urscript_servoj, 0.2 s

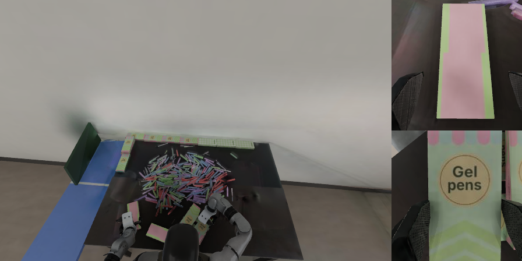R joints -73 -52 72 12 19 -19 87, 217 -90 80, -43 25 -87, 57 82 -4, 63. L joints 38 63 24 -34 -89 26 37, 201 323 61, 64 28 -71, 40 -92 0, 81. Camera -57 -27 1113, 69 3 -73, 8 -100 3
servoj([-1.2795, -0.9124, 1.2521, 0.2130, 0.3293, -0.3259, 1.5117]) # right
rq_move(59) # right
servoj([0.6710, 1.0982, 0.4131, -0.5857, -1.5586, 0.4498, 0.6419]) # left
rq_move(3) # left

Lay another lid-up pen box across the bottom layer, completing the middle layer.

servoj([-1.2748, -0.8519, 1.2902, 0.2831, 0.3003, -0.4449, 1.4732]) # right
rq_move(106) # right
rq_move(0) # left
